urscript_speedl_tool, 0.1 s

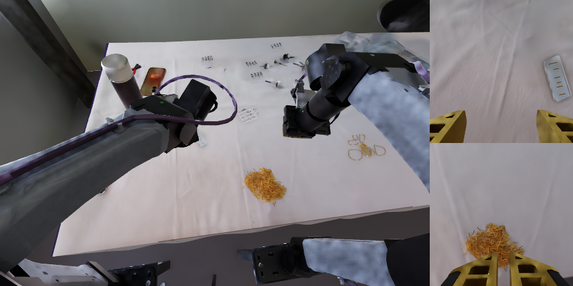R 233 402 275, 0 98 20, 100 1 -9, 5. L -97 437 283, -27 81 51, 92 7 38, 52. Camera 584, 5 86 51, 100 -6 0

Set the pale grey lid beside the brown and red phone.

speedl(in_tool([-0.028, 0.090, -0.039, 0.00, 0.01, -0.10]), a=5) # right
rq_move(244) # right
speedl(in_tool([-0.111, 0.160, 0.117, 0.19, 0.19, -0.17]), a=5) # left
rq_move(113) # left
